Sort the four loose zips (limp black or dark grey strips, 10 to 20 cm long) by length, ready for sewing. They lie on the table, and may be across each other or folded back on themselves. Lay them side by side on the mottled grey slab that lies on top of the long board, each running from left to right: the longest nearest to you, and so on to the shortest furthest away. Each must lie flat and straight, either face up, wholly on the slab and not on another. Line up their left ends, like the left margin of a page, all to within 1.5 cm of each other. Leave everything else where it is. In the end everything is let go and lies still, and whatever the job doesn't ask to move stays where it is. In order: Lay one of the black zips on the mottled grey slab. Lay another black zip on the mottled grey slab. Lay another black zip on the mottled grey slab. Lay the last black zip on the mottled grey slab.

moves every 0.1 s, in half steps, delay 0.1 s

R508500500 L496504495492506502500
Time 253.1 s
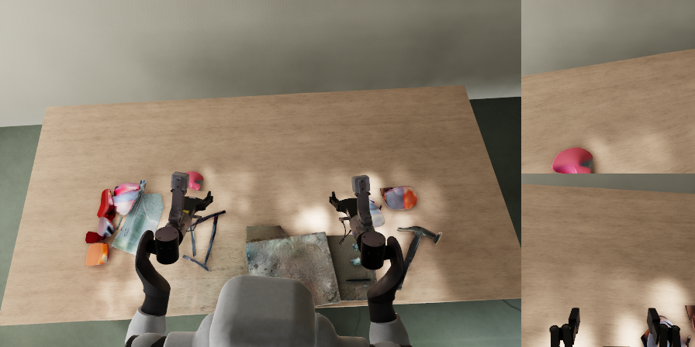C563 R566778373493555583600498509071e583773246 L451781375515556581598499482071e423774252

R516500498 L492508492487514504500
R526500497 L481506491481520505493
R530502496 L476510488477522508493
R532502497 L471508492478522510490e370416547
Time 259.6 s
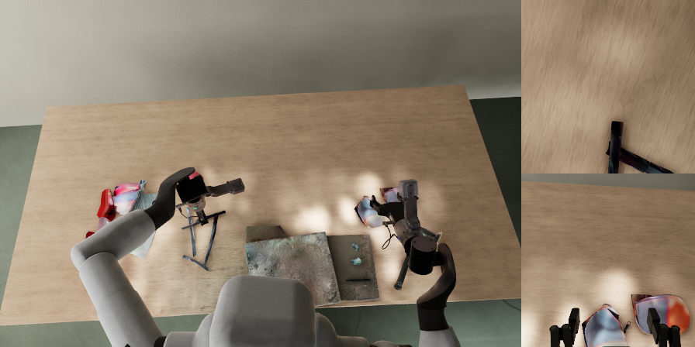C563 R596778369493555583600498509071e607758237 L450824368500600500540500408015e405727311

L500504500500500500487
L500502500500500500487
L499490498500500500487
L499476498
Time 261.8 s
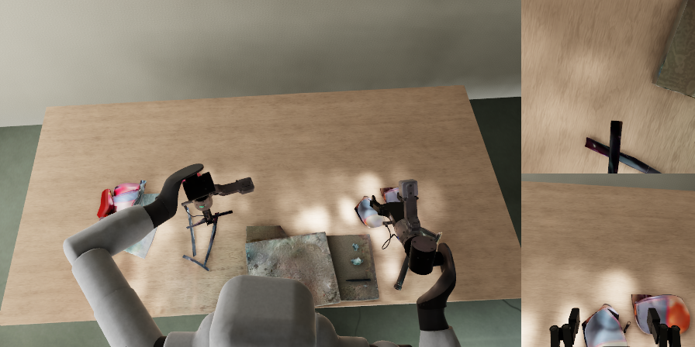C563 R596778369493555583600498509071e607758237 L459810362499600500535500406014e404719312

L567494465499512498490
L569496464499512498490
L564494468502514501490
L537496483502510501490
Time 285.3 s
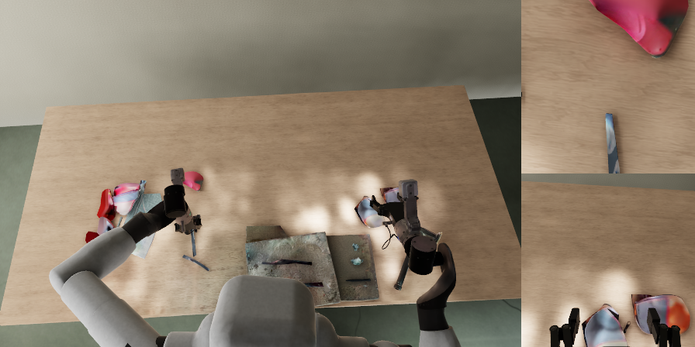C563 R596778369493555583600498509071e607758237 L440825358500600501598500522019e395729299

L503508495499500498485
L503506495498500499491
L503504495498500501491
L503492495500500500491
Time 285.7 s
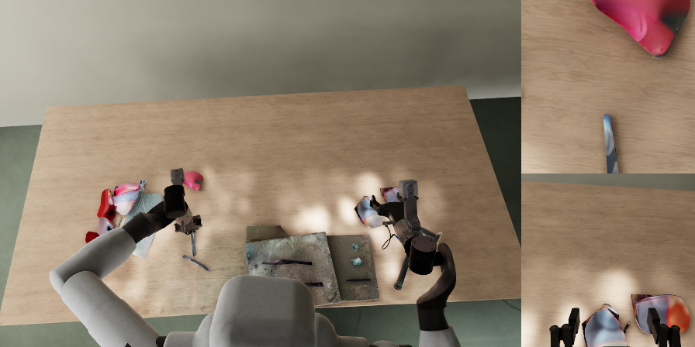C563 R596778369493555583600498509071e607758237 L440825358500600501598499522010e394730299

L503482495e495506491
L498462501500506500492e493498491
L502450501500512500492
L502446506500520500492
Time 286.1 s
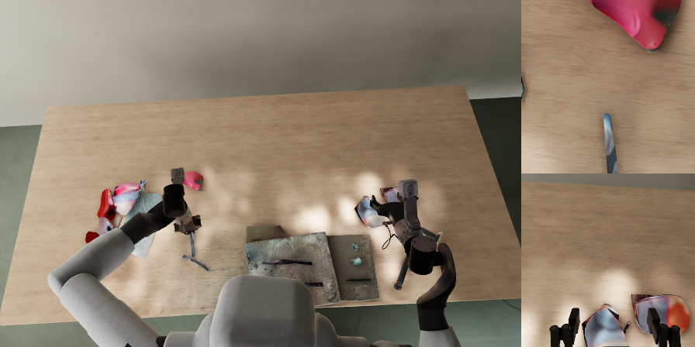C563 R596778369493555583600498509071e607758237 L440819356500600500598500518010e393729297

L502448506502524499492
L500462506502518499491
L499474504502514499492
L502488501500508500491e497486503
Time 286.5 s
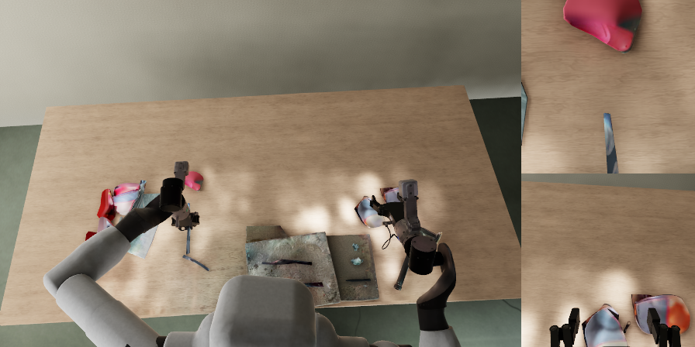C563 R596778369493555583600498509071e607758237 L440812357500600500600500505010e392728297

L501496502e497484505
L501496502
hold
Le499490502
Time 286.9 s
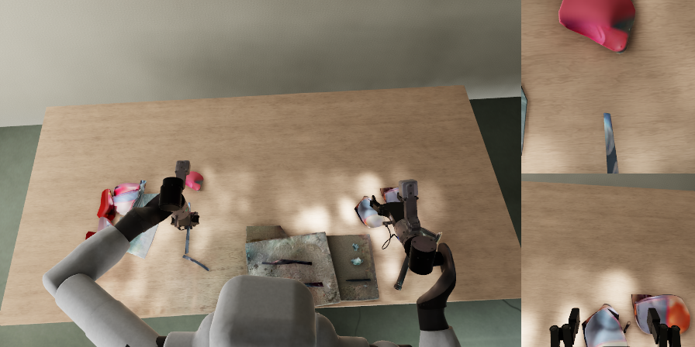C563 R596778369493555583600498509071e607758237 L440811357500600501600500502010e392728297

Le497484505
Le497484505
Le497484505
Le497484505
Le497484505
Le497484505
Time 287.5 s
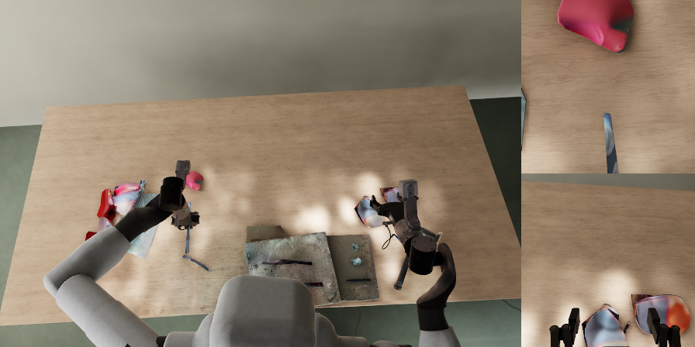C563 R596778369493555583600498509071e607758237 L441811357500600501600500502010e392728297

L519498493500510500492
L537494483500520500492
L555492474500530500492
L561490473500536500492e511478524
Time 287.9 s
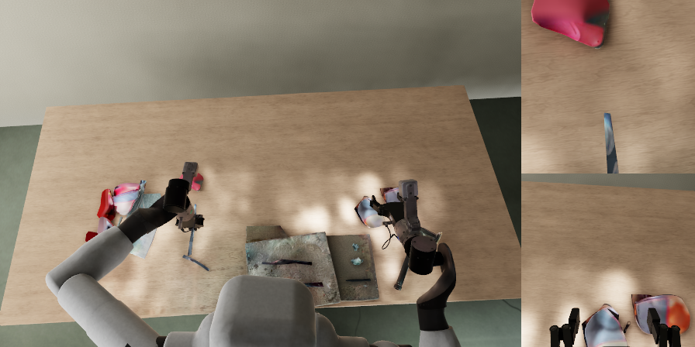C563 R596778369493555583600498509071e607758237 L446810355500600500600500493010e393728298

L545492481502524499492e506470523
L539490485502524501492
L552490479500532500492
L545492481500524500492
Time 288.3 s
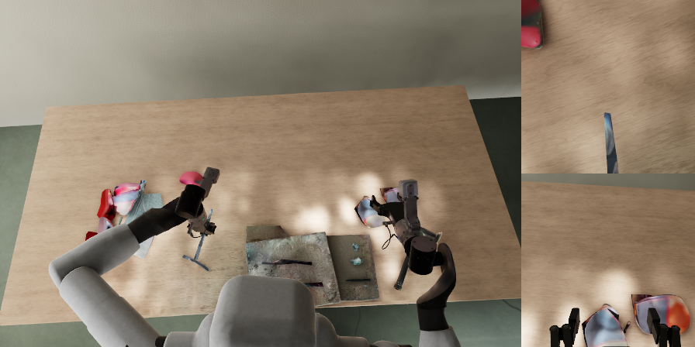C563 R596778369493555583600498509071e607758237 L456809350501600500596499472010e395725302

L543494482502524499492e516476527
L556494476500532500492e524470535
L541494482501524502492
L543496484502524501492
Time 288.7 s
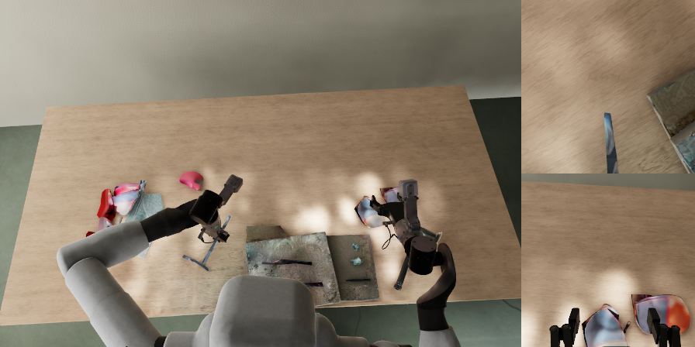C563 R596778369493555583600498509071e607758237 L466808345501600500589499454010e400723307

L556500476500532500492
L546500479500526500492e527476530
L544500479500524500492e530468533
L550498480502532501492
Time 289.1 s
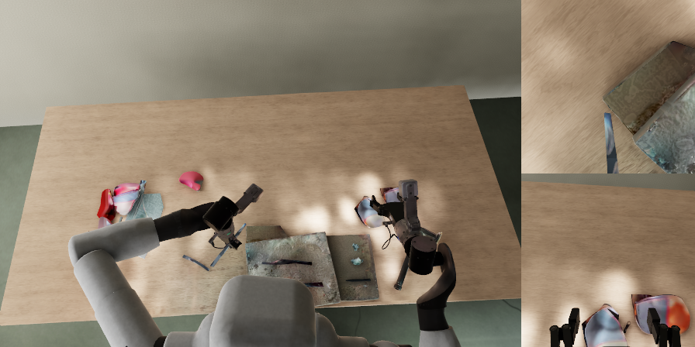C563 R596778369493555583600498509071e607758237 L476808341501600500579499438010e405721312

L543498482500526500492
L544500479500524500492e537480527
L556502476500532500492e549476534
L543500484502524501492
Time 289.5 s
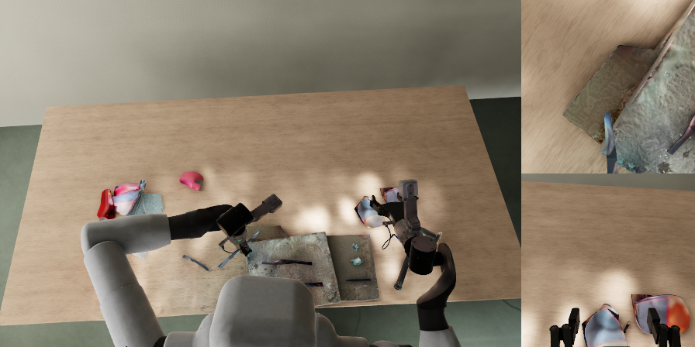C563 R596778369493555583600498509071e607758237 L486808336501600500564499424010e412719317

L543500482501524502492
L554500477500532500492
L545500481499524498492e544476523
L544502479500522500492e550468523
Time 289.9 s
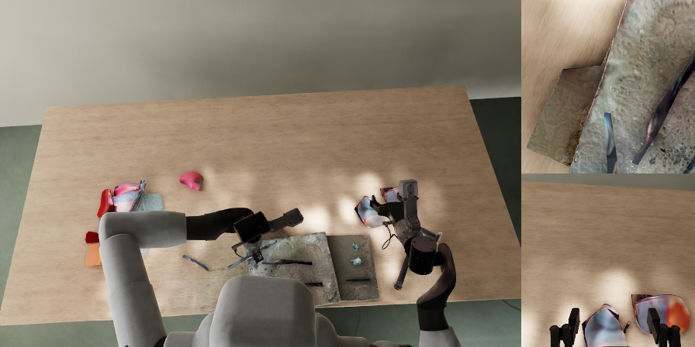C563 R596778369493555583600498509071e607758237 L496808331501600499548499412010e421718322

L551500483503532503492
L543500482500524500492
L545500481499522498492e547484514
L556502478500532500492e564480515
